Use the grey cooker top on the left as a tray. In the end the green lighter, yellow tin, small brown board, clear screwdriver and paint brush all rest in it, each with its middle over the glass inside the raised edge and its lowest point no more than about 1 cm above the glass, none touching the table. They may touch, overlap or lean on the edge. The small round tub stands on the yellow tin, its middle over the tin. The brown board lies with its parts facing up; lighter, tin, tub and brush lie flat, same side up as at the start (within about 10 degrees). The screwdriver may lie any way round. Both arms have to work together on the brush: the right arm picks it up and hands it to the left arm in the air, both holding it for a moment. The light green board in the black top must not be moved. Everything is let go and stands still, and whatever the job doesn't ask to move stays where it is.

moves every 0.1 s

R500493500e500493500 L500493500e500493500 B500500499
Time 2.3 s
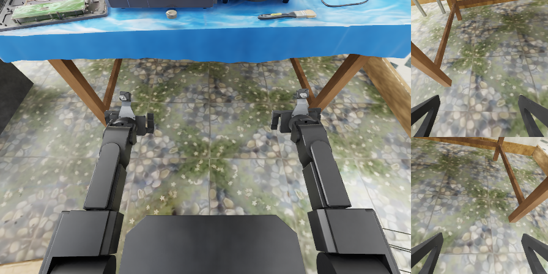C561 R576627348512552584599486495100e579603230 L440630349493554584599514500099e432603232

R499484502e499486501 L501486501e500486501
R498478502e499479501 L501479501e500479501
R499473501e500474501 L501473501e500474501
R499468501e500469500 L500468501e500469501
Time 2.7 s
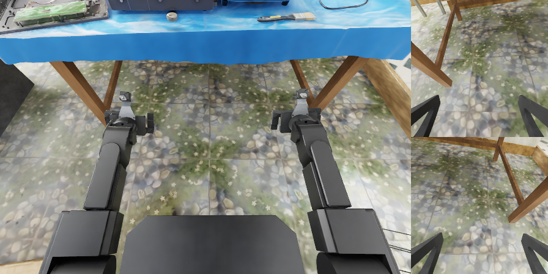C561 R576627348512552584599486495100e579603230 L440630349493554584599514500099e432603232

R499464501e500465500 L500464501e500465501
R499461501e499462500 L500461501e500461501
R499456502e499458500 L500458502e500458501
R500454502e499454500 L500458502e500454501
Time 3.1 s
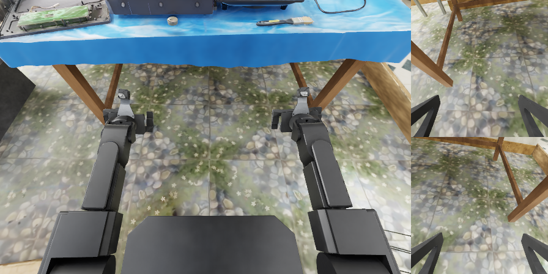C561 R576625347512554583599486495100e579603230 L440627349492555583599513500099e432603232

R501455502e499450500 L500458502e501450500
R501455502e498446500 L501458502e502446500
R499456502e496442499 L501458502e504442500
R498455503e495439500 L501458502e505439499
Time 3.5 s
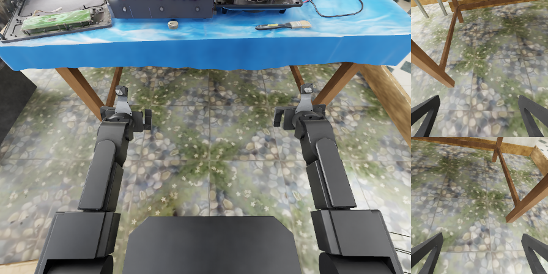C561 R577621347512554583599486494100e580603230 L440624349492556583599513500099e431603232

R498454503e495435499 L501458502e506435499
R499460504e494438499 L502464502e506438499
R499466504503499499500e492442499 L501471503e507442499
R499465504e492438499 L502469502e508438499
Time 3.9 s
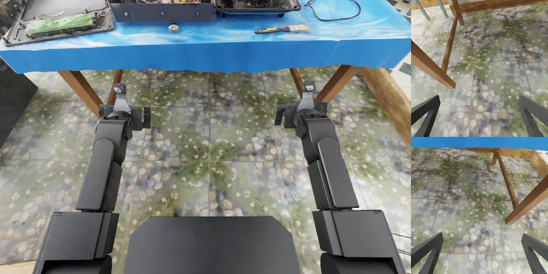C561 R576619347512553584599486494100e581603230 L440622349492555583599513500099e430603232

R499470503e492441499 L501472502e508441499
R499465503e491437499 L502468502e508437499
R499468503e492440499 L501471502e508440499
R499464503e491436499 L501467502e508436499
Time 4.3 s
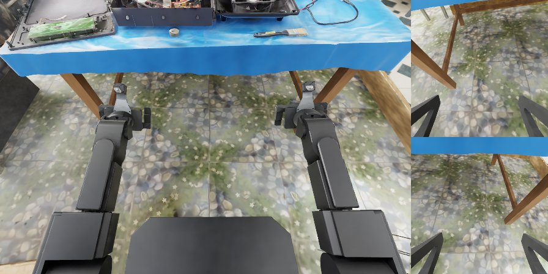C561 R577619347512554584599486494100e581603230 L440622349492555583599513500099e430603232

R499467503e491439499 L501470502e508439499
R498470503e491442499 L501473503e508442499
R499466503e491438499 L501469502e508438499
R499470502e492441499 L501471502e508441499
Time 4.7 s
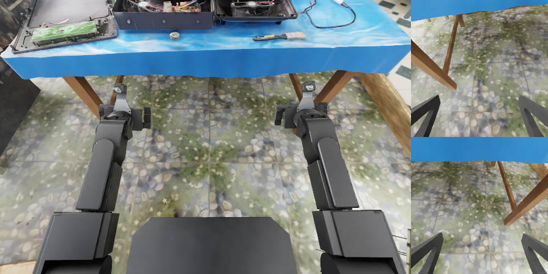C561 R576619347512553584599486494100e581603230 L440622349492555583599513500099e430603232

R499465503e492437499 L501468502e508437499
R499469503e491440499 L501471502e508440499
R498464503e491436499 L501467502e508436499
R499468503e492439499 L501471502e508439499
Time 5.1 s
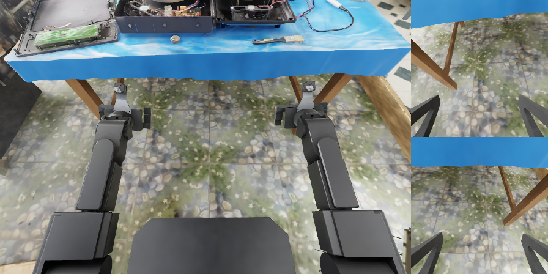C561 R577619347512554584599486494100e581603230 L440622349492555583599513500099e430603232

R499470504e492442499 L501473503e508442499
R499466503e491438499 L501470502e508438499
R499469502e492441499 L501472502e508441499
R499465503e492437499 L501468502e509437499
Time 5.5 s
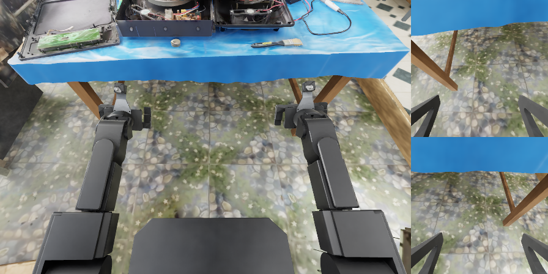C561 R576619347512553584599486494100e581603230 L440621349492555583599513500099e430603232

R499469503e492440499 L501471502e508440499
R498464503e491436499 L500467502e508436499
R499467503e491439499 L501470502e508439499
R499470504e491442499 L501474502e509442499
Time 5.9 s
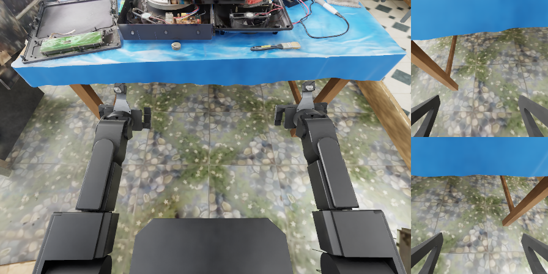C561 R576619347512553584599486494100e581603230 L440622349492555583599513500099e430603232

R499466503e491438499 L501470502e509438499
R500470502e492441499 L501472502e508441499
R499466503e491437499 L501468502e509437499
R499469503e491440499 L501471502e508440499
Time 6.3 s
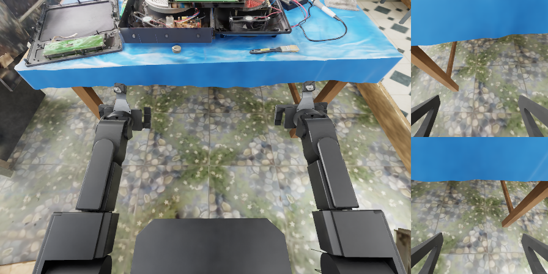C561 R576619347512553584599486494100e581603230 L440622349492555583599513500099e430603232

R499464503e492436499 L501467502e509436499
R499468503e492439499 L501471502e509439499
R499470504e491442499 L501473503e508442499
R499466503e492438499 L501470502e509438499
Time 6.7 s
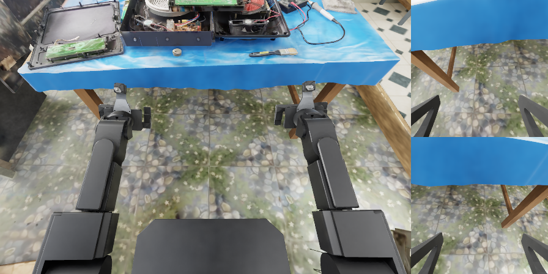C561 R576619347512553584599486494100e581603230 L440621349492555583599513500099e430603232

R499469502e491441499 L501472502e508441499
R499466503e491437499 L501468502e509437499
R499469503e492440499 L501471502e509440499
R499465503e491436499 L501467502e508436499
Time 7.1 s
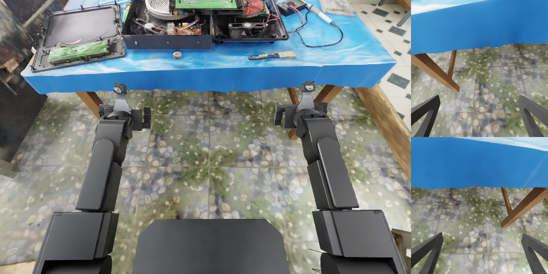C561 R576619347512553584599486494100e581603230 L440622349492555583599513500099e430603232

R499468503e492439499 L500471502e508439499
R499470503e491442499 L501474503e509442499
R499466503e491438499 L501470502e509438499
R500470502e492441499 L501472501e509441499
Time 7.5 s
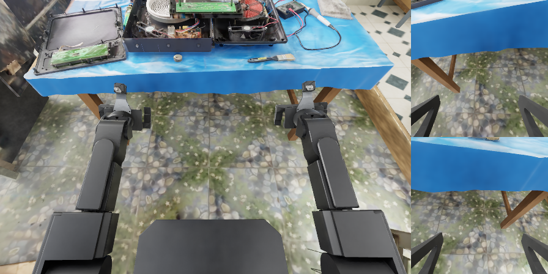C561 R576619347512553584599486494100e581603230 L440621349492555583599513500099e430603232

R500466503e491437499 L500468502e509437499
R499469503e491440499 L501471502e509440499
R499465503e491436499 L500467502e509436499
R499468503e491439499 L500471502e509439499
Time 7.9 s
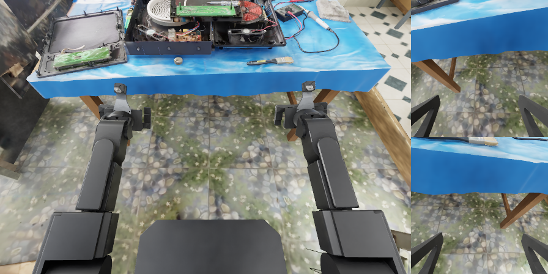C561 R576619347512554584599486494100e581603230 L440622349492555583599513500099e430603232

R499470503e491442499 L500473503e509442499
R499466503e492438499 L500470502e509438499
R500470502e492441499 L500472502e509441499
R499466503e491437499 L500468502e509437499
